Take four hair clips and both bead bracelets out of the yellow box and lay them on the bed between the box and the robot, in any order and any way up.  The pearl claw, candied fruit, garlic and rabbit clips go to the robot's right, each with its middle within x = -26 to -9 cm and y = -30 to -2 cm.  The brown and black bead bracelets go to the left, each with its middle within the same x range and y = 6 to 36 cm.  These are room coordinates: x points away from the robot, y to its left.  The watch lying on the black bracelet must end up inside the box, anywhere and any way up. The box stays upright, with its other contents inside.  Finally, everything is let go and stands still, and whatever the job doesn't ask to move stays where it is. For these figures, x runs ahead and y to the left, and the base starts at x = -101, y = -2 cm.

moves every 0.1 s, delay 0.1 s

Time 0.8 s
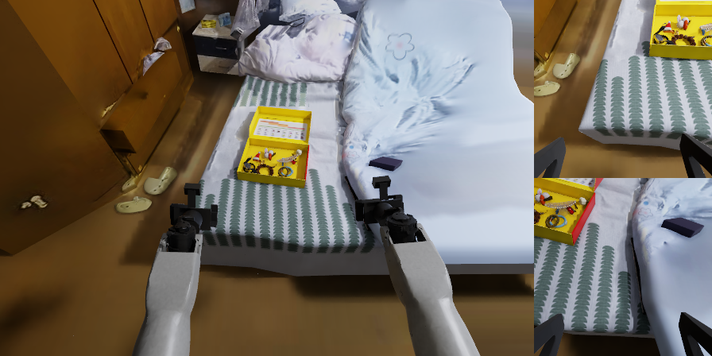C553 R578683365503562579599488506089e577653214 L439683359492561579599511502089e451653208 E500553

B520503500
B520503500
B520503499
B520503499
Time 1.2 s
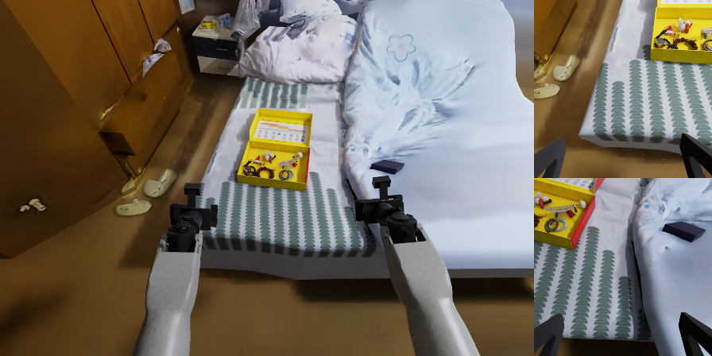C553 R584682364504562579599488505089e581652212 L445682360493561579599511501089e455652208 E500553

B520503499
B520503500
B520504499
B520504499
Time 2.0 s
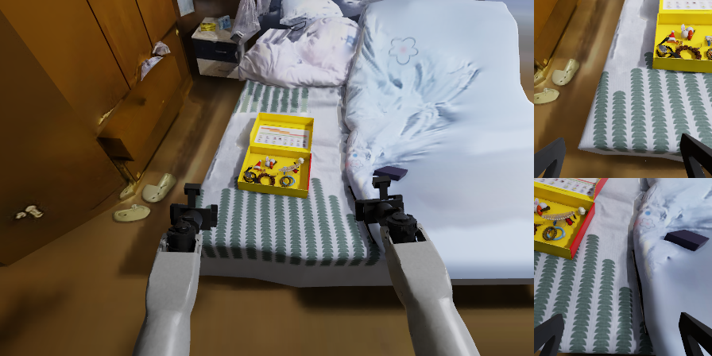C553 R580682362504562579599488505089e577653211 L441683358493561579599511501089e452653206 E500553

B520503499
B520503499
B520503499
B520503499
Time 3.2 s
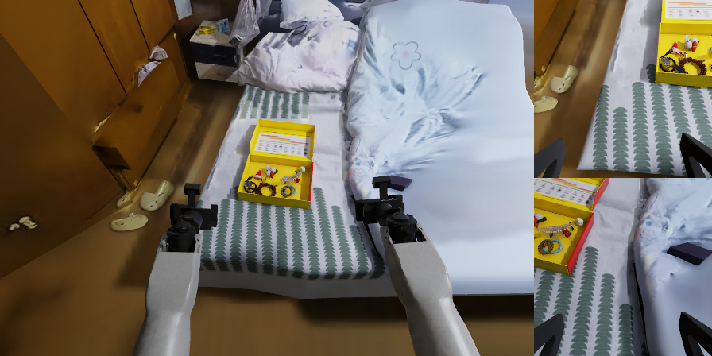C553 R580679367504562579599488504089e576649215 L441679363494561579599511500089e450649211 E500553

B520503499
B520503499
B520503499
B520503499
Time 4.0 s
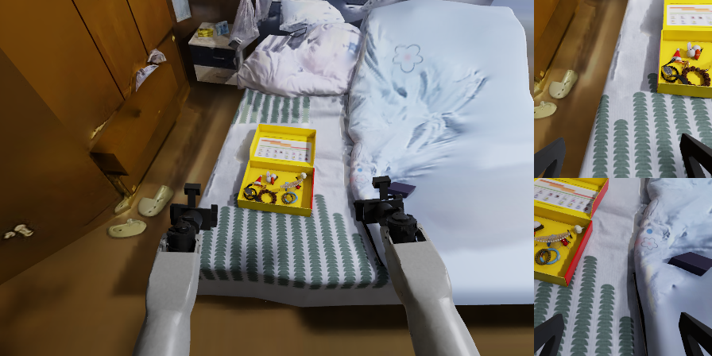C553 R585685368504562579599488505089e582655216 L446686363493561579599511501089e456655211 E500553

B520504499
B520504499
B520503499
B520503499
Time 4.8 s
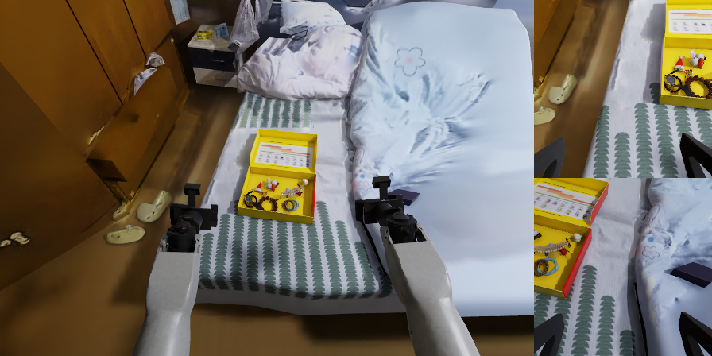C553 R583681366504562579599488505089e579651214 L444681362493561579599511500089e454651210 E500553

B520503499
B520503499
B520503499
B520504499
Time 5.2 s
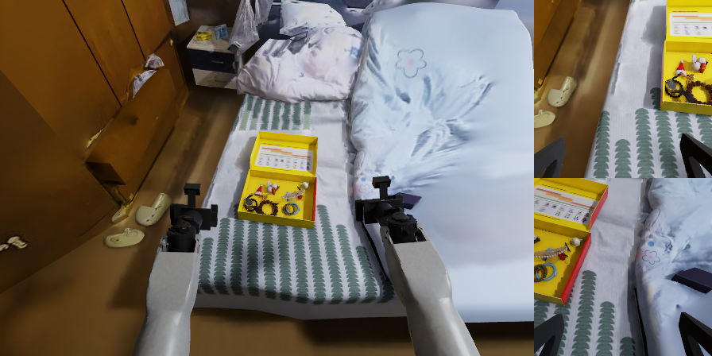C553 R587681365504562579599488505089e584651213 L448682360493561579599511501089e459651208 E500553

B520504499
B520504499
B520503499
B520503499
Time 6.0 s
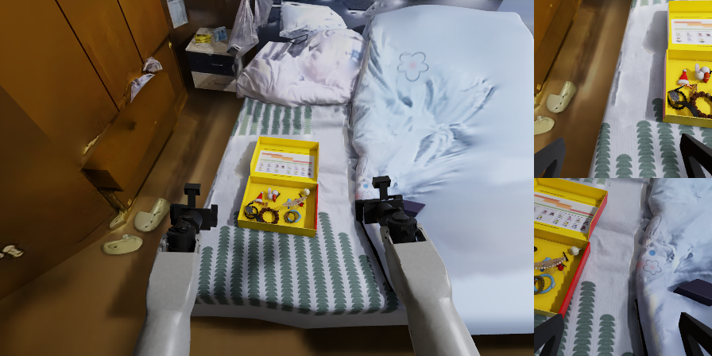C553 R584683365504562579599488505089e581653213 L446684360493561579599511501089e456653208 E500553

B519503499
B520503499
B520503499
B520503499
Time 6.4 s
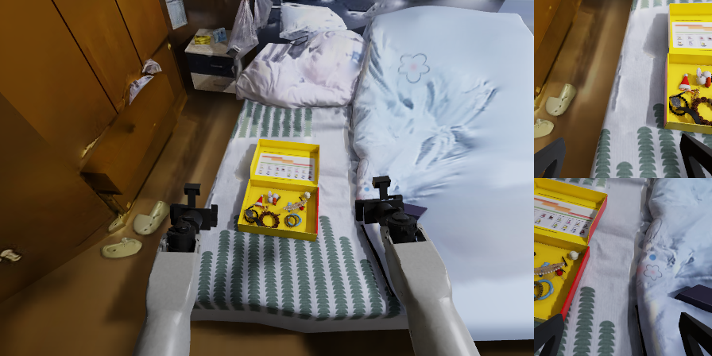C554 R582683364504562579599488504089e579653212 L444683361493561579599511500089e453653208 E500553

B520504499
B520504499
B520504499
B520503499
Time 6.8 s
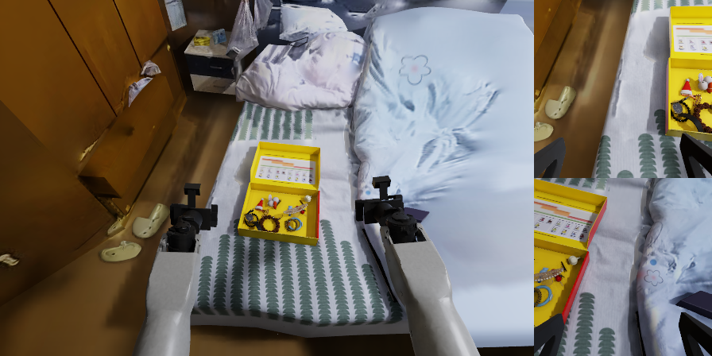C552 R583679367504562579599488505089e579650215 L444680363493561579599511500089e454650211 E500553

B520503499
B520503499
B520503499
B520503499
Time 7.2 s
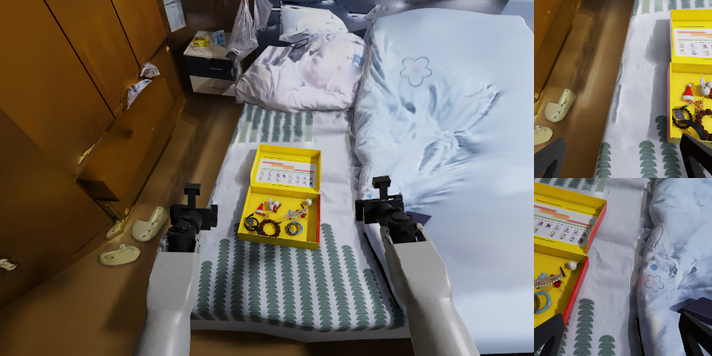C553 R582682367504562579599488505089e579652215 L444683362493561579599511501089e454652210 E500553

B520503499
B520503499
B520503499
B520504499
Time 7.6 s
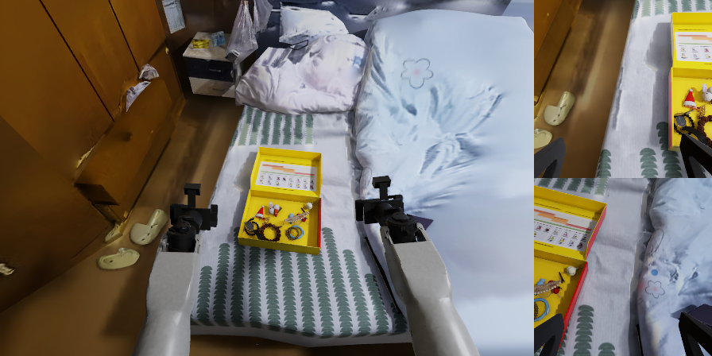C552 R581681366504562579599488505089e578651214 L442682362493561579599511501089e452651210 E500553

B520504499
B520504499
B520503499
B520503499
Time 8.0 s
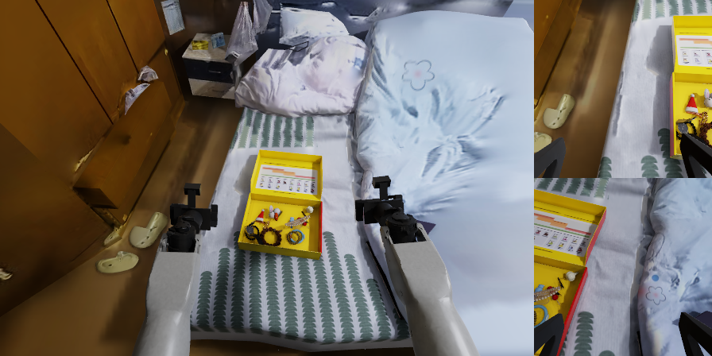C553 R581680367504562579599488505089e578651215 L442681363493561579599511500089e453651211 E500553

B520503499
B520503500
B520503500
B520503499
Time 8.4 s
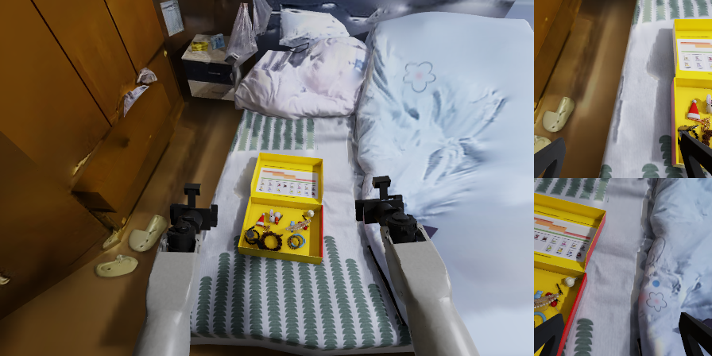C553 R583683368503562579599488505089e580653216 L444684363493561579599511501089e455653211 E500553

B520503499
B515503499
B510502500
B505502500
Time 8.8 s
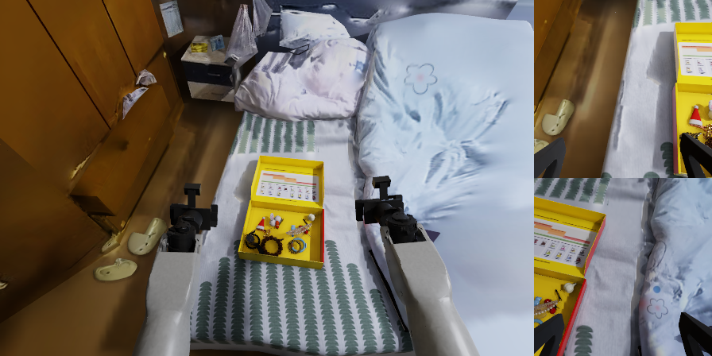C552 R582678368503562579599488506089e580649216 L443679363492561579599511501089e455649211 E500553

hold
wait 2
R500507500e500507500 L500507500e500507500
R499515500e500514500 L500514500e500514500
R500521501e500520500 L500520500e500520500
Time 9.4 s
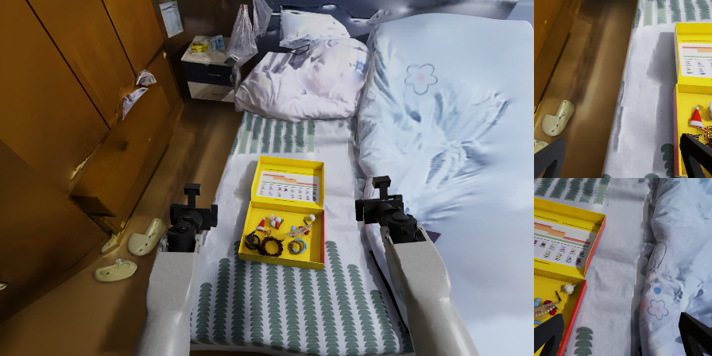C552 R582679368503562579599488506089e580650216 L443680362492561579599511501089e455650211 E500553

R500523500e500523501 L500523500e500523500
R500523500e500524500 L500523500e500524500
R500524500e500524500 L500524500e500524500
R500524500e500524500 L500524500e500524500
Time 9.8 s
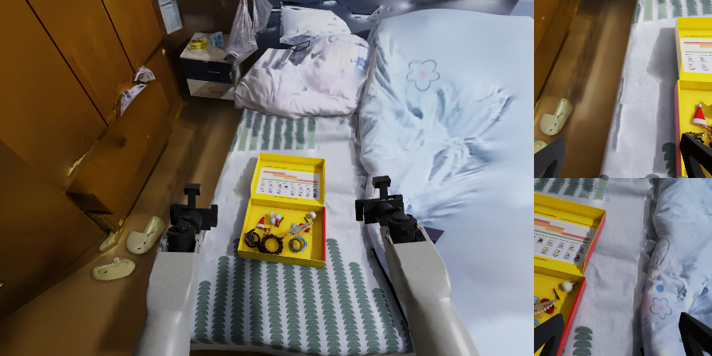C553 R583685366504562579599488505089e579655214 L444686362493561579599511500089e454655210 E500553

R500523500e500524500 L500523500e500524500
R500523500e500524500 L500523500e500524500
R500524500e500523500 L500523500e500523500
R500524500e500523500 L500524500e500523500
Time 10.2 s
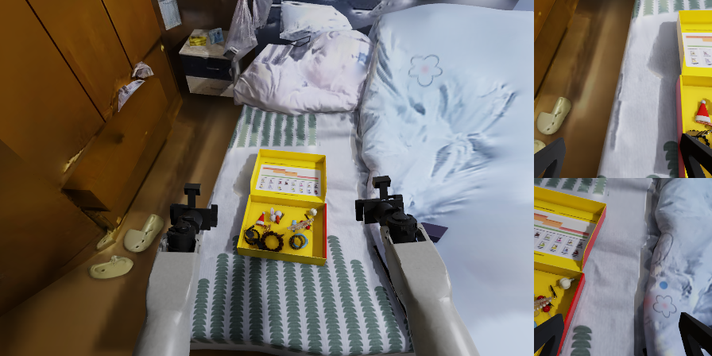C553 R584682367504562579599488505089e581653215 L445683362493561579599511501089e456653210 E500553

R500524500e500523500 L500523500e500523500
R500523500e500524500 L500523500e500524500
R500524500e500524500 L500524500e500524500
R500524500e500524500 L500524500e500524500
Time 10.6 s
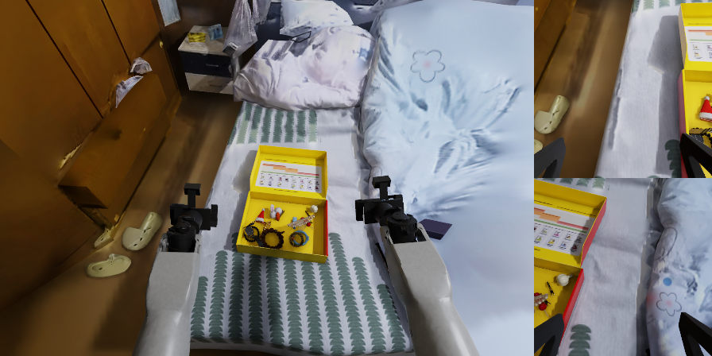C553 R583681363503562579599488505089e581651212 L445682359493561579599511501089e456651207 E500553

R500524500e500524500 L500523500e500524500
R500523500e500524500 L500523500e500524500
R500523500e500523500 L500524500e500523500
R500524500e500523500 L500524500e500523500
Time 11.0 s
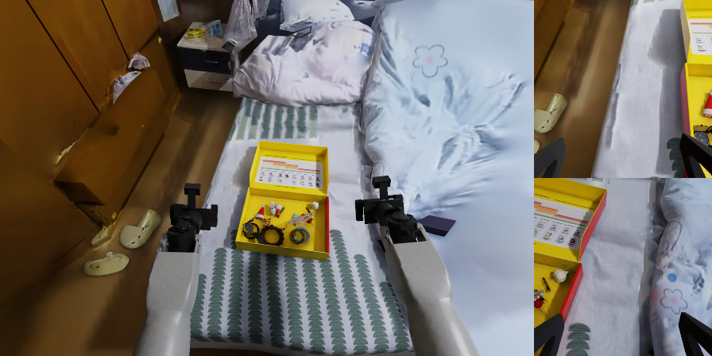C552 R584684365504562579599488505089e582654213 L446685360493561579599511501089e456654208 E500553

R500524500e500523500 L500523500e500523500
R500524500e500524500 L500523500e500524500
R500524500e500524500 L500524500e500524500
R500524500e500524500 L500524500e500524500
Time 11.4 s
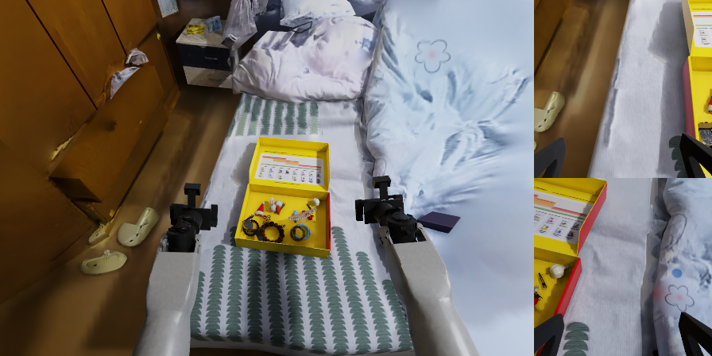C553 R583683363504562579599488505089e579653212 L444684359493561579599511501089e454653207 E500553

R500523500e500524500 L500524500e500524500
R500523500e500524500 L500523500e500524500
R500524500e500524500 L500523500e500524500
R500524500e500523500 L500523500e500523500
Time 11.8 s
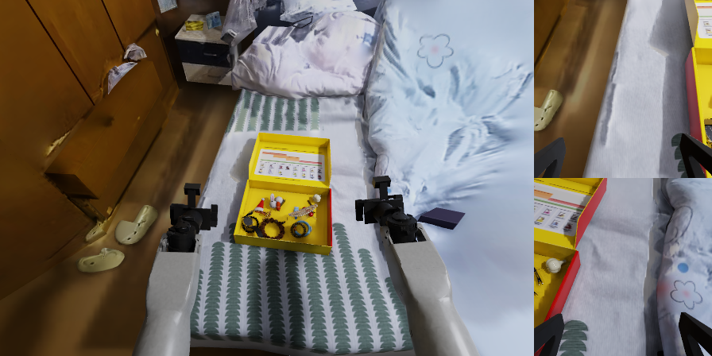C553 R580681368504562579599488504089e576652216 L441682365493561579599511500089e451652213 E500553

R499524500e500523500 L500524500e500523500
R500518500e500517500 L500517500e500517500
R500511500e500512500 L500511500e500512500
R500507500e500507500 L500507500e500507500
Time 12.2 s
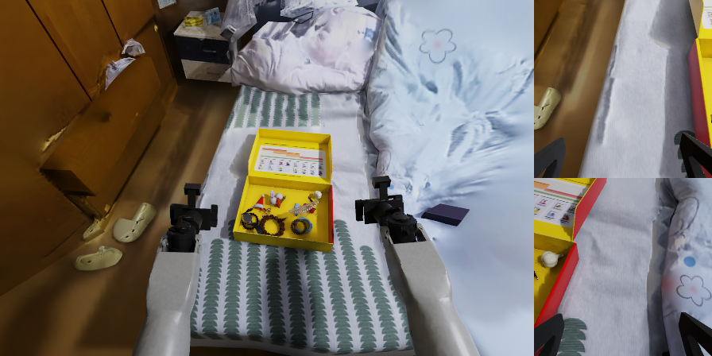C553 R585681366503562578599488506089e584650214 L447681360492561579599511502089e458650209 E500553

R500505500e500507500 L501505500e500507500
R500505500e500507500 L500505500e500507500
R500506500e500507500 L500506500e500507500
R500505500e500506500 L500505500e500506500
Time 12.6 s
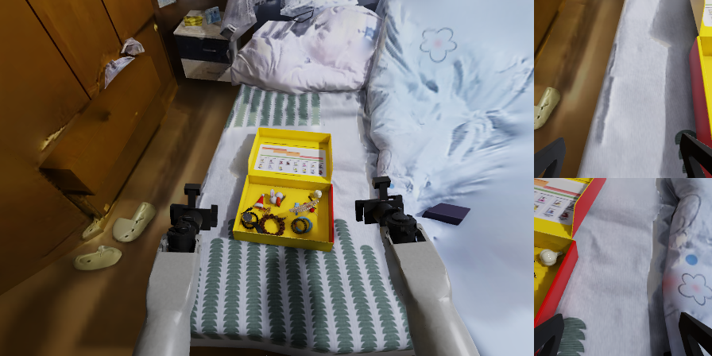C553 R585678367504562579599488505089e582647215 L447678362493561579599511501089e457647210 E500553

R500504500e500506500 L500505500e500506500
R500504500e500507500 L500505500e500507500
R500505500e500508500 L500505500e500508500
R500506500e500508500 L500506500e500508500
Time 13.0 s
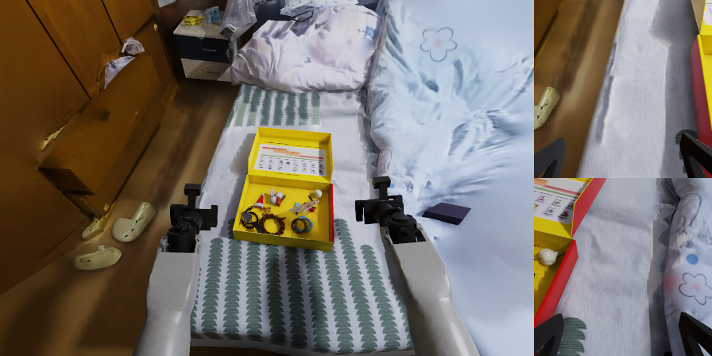C553 R585678367504562579599488505089e582647215 L447679362493561579599511501089e457647210 E500553

R500505500e500506500 L500505500e499506500
R500505500e500506500 L500505500e499506500
R500505500e500507500 L500505500e500507500
R500505500e500508500 L500505500e500508500
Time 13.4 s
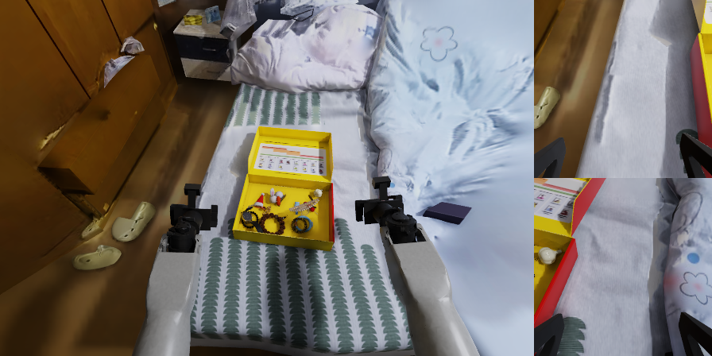C553 R582684364504562579599488505089e578653212 L443684360493561579599511501089e453653208 E500553

R500506500e500508500 L500506500e500508500
R500505500e500506500 L500505500e500506500
R501504500e500506500 L500504500e500506500
R501504500e501507500 L501504500e500507500
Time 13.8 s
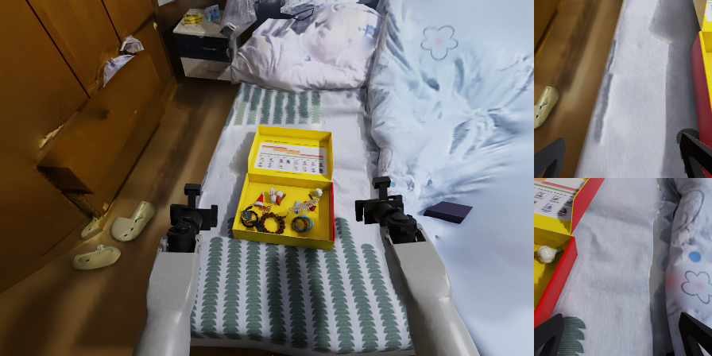C553 R582683364504562579599488505089e578653212 L443684360493561579599511501089e453653208 E500553

R500504500e501507500 L500504500e500507500
R500504500e500506500 L500504500e500506500
R500502500e500503500 L500502500e500503500
Re500502500 Le500502500
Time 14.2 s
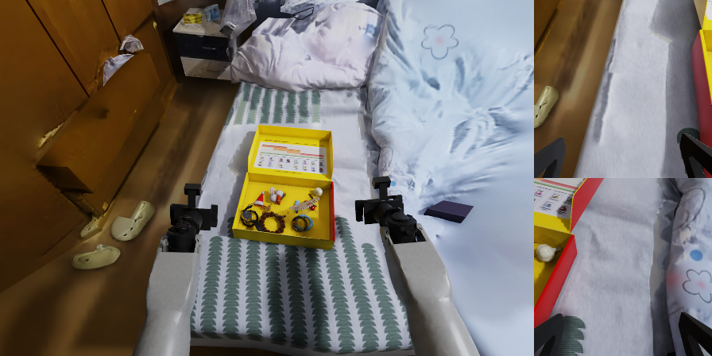C553 R581683364504562579599488505089e578653212 L443684360493561579599511501089e453653208 E500553

Re500502500 Le500502500
L500502500
R500502500 L500502500
R500502500 L500502500
R500502500 L500502500
R500502500 L500502500
R500502500 L500502500
R500502500 L500502500
R500502500 L500502500
R500502500 L500502500
R500502500 L500502500
R500502500 L500502500
R500502500 L500502500
L500502500
R497503500499498499500 L500502500
R495503501499496498500 L500502500
R490503503497490495500 L500502500
R487502505496486492500 L500502500
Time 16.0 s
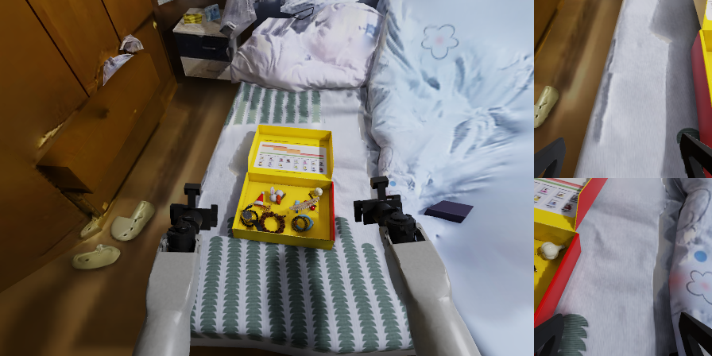C553 R577683367500563577598486512089e582652216 L441683362493561579599511501089e452653210 E500553

R486501507494481489495
R486502508494479487495 L500502500
R485502509493477486493 L500502500
R485501511493477486500 L500502500
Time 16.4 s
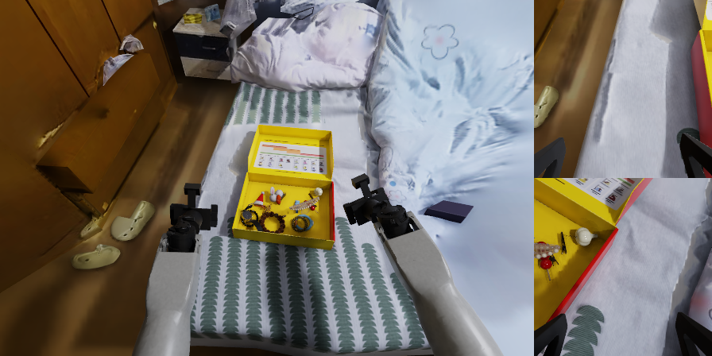C553 R566685368487571569587475542082e596649224 L441683362493561579599511501089e452653210 E500553

R486500512494478486495 L500502500
R488499513495478486500 L500502500
R486499513494478486495
R486499513494478487500 L500502500
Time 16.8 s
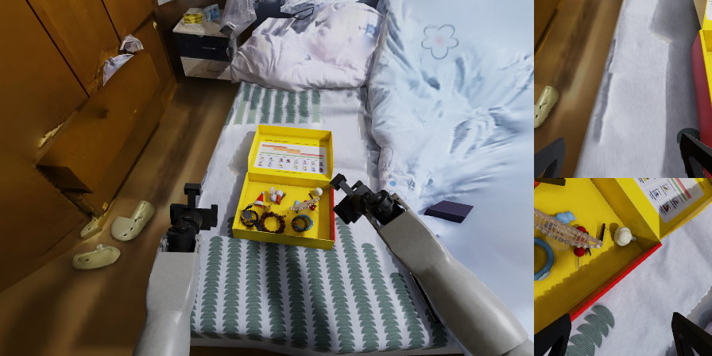C553 R556687369480580556563467570076e610641239 L441683362493561579599511501089e452653210 E500553

R484497515494477487494
R482497515494476486500 L500502500
R481497515494474485494 L501502500
R478498515493473485500e498477552 L500502500
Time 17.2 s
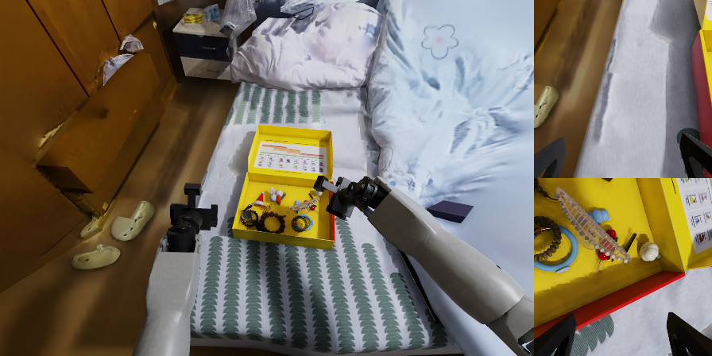C553 R547688371479588543536466587069e616632255 L441683362493561579599511501089e452653210 E500553

R477498516492471484495e490478553 L500502500
R475498517492471484500e485477554 L500502500
R471499517493472485495e479478552 L500502500
R469500515493472486500e474479550 L500502500
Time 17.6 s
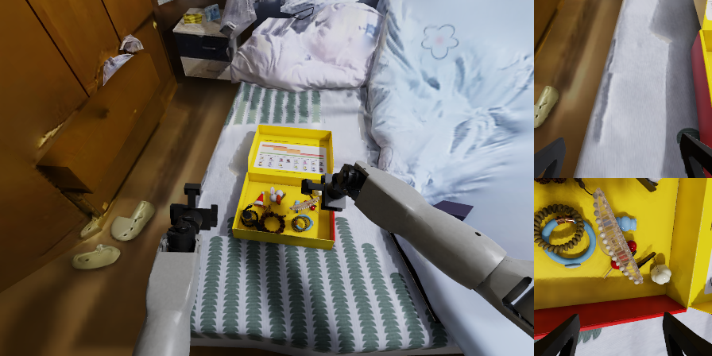C553 R540689373484595528499472596063e612625270 L441683362493561579599511501089e452653210 E500553

R472502515493474487495e471482544 L500502500
R475503515494478489500e469485538 L500502500
R479505515497484492500
R484509511497488494500 L500502500
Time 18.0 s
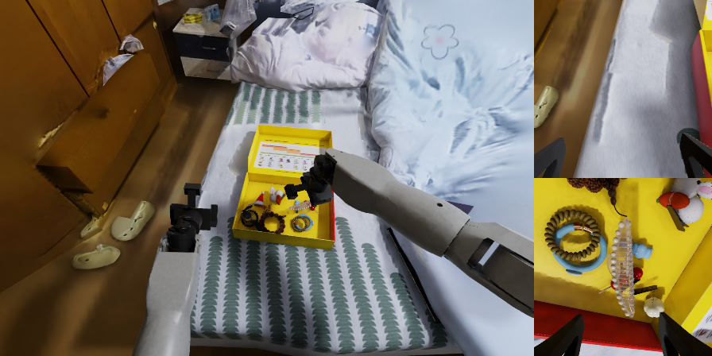C553 R531691377492598516467482592058e603619283 L441683362493561579599511501089e452653210 E500553

R491511506498494497500 L500502500
R496514502 L500502500
R498510500 L500502500
R500507499 L500502500
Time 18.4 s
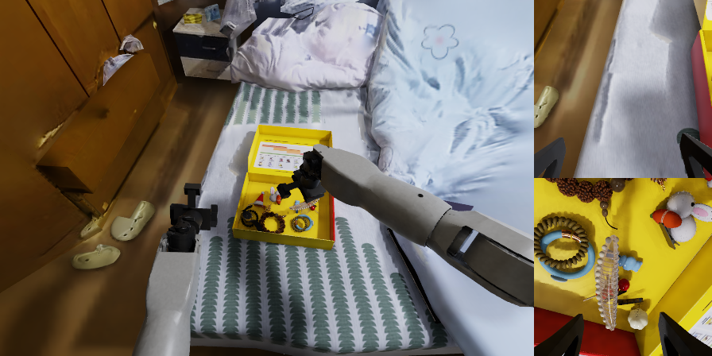C553 R528694379494599514462485591058e597618287 L441683362493561579599511501089e452653210 E500553

R500505499 L500502500
R500504499 L500502500
R500504499 L500502500
R499504499 L500502500
R500504499 L500502500
R500503499 L500502500
R499503500 L500502500
